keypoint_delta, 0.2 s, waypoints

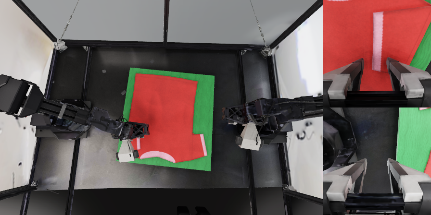R 302 754 125, 0 100 0, -99 0 13, 32. L -103 865 82, 21 98 1, -97 21 -10, 36. Camera 962, 1 97 23, 100 -1 0

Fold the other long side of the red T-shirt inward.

R500500500504500499496500501 L501500503499500502490504502
